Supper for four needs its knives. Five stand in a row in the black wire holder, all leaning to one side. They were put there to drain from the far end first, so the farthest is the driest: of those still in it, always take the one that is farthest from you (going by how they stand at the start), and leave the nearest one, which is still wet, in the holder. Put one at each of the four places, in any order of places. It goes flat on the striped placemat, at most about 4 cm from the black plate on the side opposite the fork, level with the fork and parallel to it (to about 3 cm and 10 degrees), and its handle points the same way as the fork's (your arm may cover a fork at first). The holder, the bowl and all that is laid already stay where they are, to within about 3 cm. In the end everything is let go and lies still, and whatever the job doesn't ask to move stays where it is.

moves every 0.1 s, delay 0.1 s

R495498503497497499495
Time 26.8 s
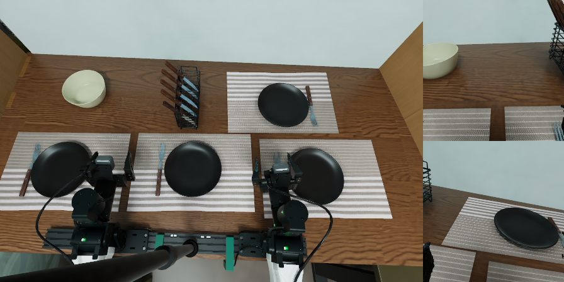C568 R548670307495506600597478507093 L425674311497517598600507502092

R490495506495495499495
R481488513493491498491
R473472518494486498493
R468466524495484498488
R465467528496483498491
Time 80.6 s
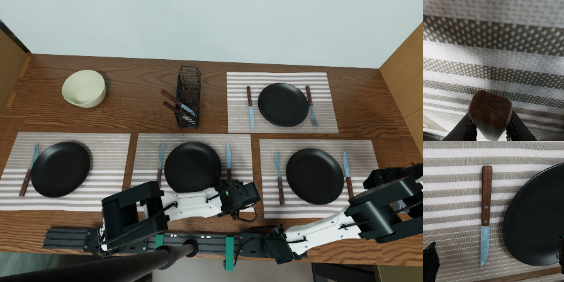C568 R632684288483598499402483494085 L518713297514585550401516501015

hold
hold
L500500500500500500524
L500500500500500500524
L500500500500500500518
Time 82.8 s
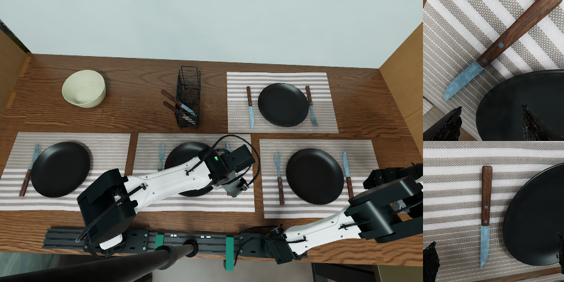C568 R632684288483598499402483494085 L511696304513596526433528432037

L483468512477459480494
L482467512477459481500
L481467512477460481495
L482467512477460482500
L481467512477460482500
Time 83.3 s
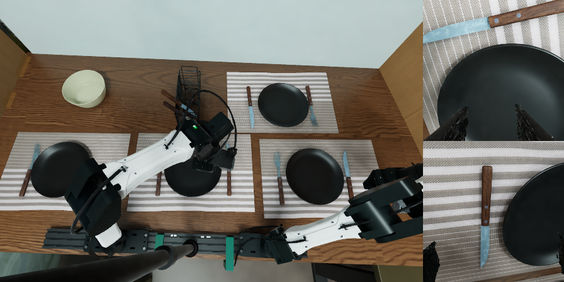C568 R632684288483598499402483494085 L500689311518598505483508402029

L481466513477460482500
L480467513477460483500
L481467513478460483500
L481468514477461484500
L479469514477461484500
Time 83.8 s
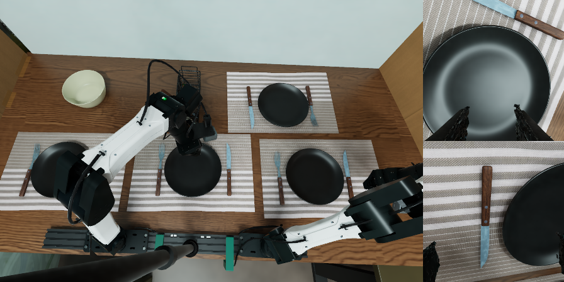C568 R632684288483598499402483494085 L488681318532594489536477410028

L479471516477461484500
L479475516475462485500
L479477517474462485500
L479480518474462485500
L479481519473462485500
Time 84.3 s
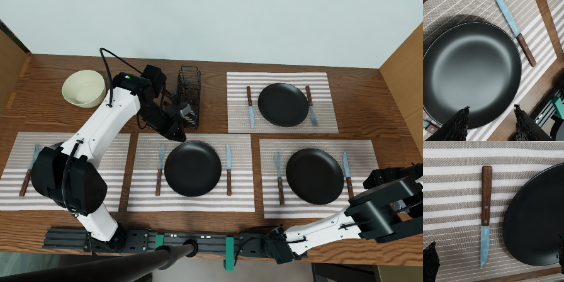C568 R632684288483598499402483494085 L476672325551584483569448450028

L478481520472463485500
L479482522472464485500
L479485523472464485500
L479486524471464485500
L479487524470464484500
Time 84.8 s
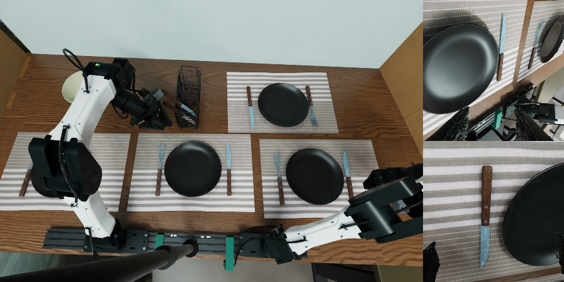C568 R632684288483598499402483494085 L465668333569571484573432510028

L479489526469465484500
L479490526468466484500
L480491528468467483500
L481492528467468483500
L483493529466469483500
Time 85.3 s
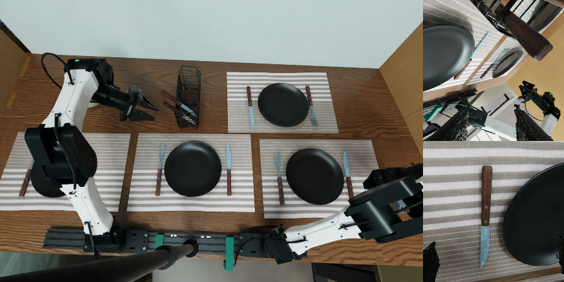C568 R632684288483598499402483494085 L455667344583556492547440564028

L484494529465470482500
L487495529463471482500
L489496529462472481500
L494497528462475481500
L496498528464478481500
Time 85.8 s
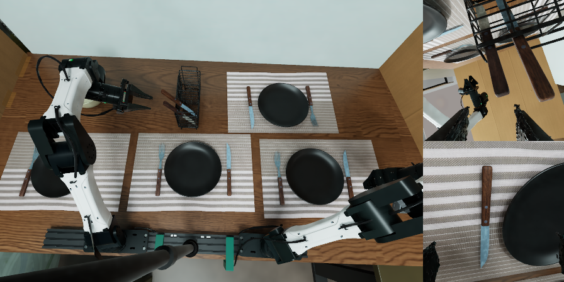C568 R632684288483598499402483494085 L450669354591541501511473596028

L498498525468482483500
L499498522473485484500
L498495515482489488500
L498493509490493491500
L498493506495495494500
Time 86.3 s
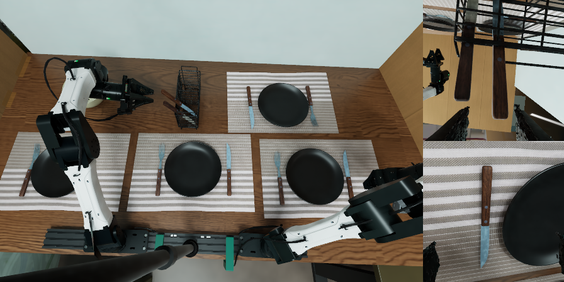C568 R632684288483598499402483494085 L451671361595530506491509599028

L497494505499497495500
L497495503499497496500
L497496503500498496500
L497497502500498497500
L497498502
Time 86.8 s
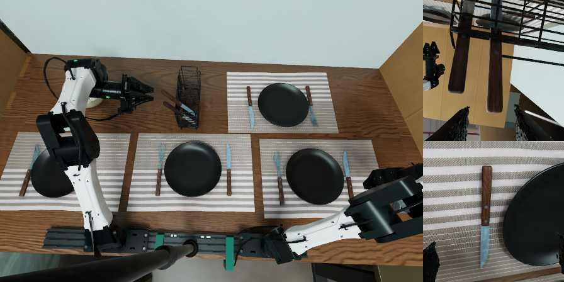C568 R632684288483598499402483494085 L451669363596528508489512599028

L498500501
hold
hold
L500502499
L500502499
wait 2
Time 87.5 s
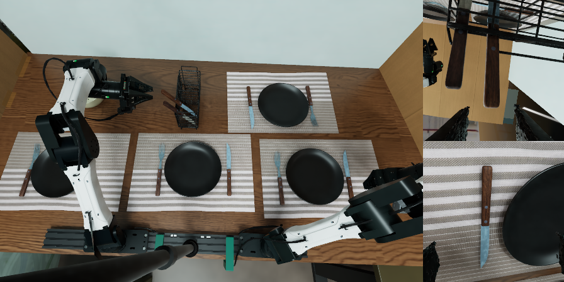C568 R632684288483598499402483494085 L451669363596526509488512599028

hold
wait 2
L504501500
L508503501
L515502500499500499500
L521498499
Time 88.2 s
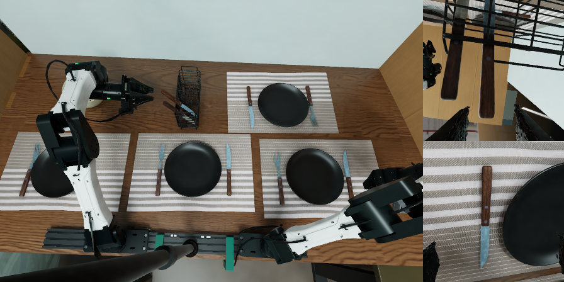C568 R632684288483598499402483494085 L450673364596526510487511599028

L527491498
L530484497
L526482496
L522483496497500498500
L519485496
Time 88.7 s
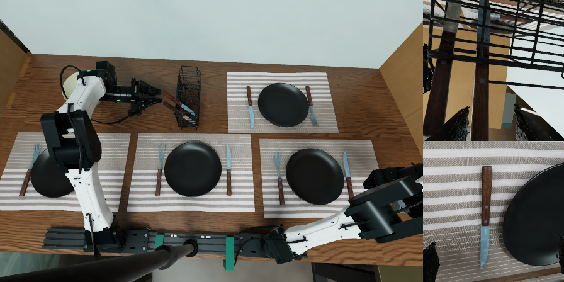C568 R632684288483598499402483494085 L457677365596526511486510598028

L518485495
L518484495
L517484496
L517484497
L516484497
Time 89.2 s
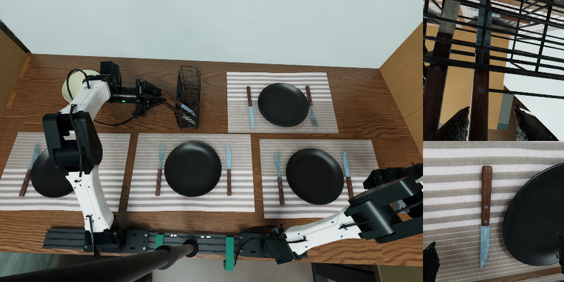C568 R632684288483598499402483494085 L460678366596526511485514598028

L514484496
L511483495
L509482496503502500500
L509482496504502500500
L509482496504502500500
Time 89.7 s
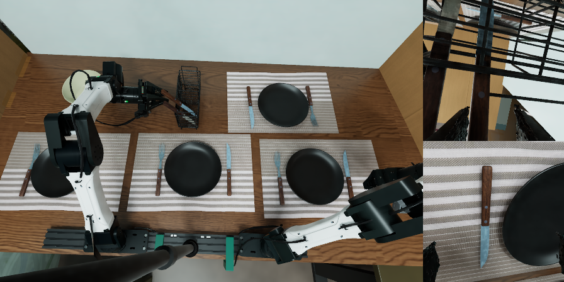C568 R632684288483598499402483494085 L462678366596526511485516598028

L509482496504502500500
L508485497504502500500
L505492499
L502498500
hold
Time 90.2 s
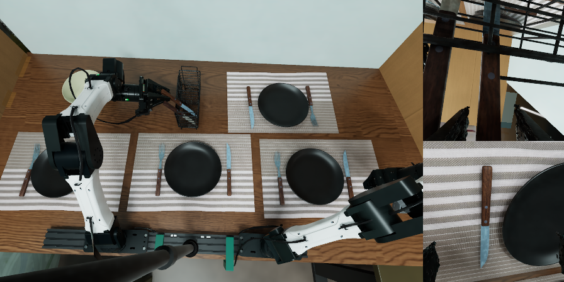C568 R632684288483598499402483494085 L464674365596525510486512598028

hold
L500500501500500500472
L500500500500500500473
L500500501500500500486
L500500500500500500486
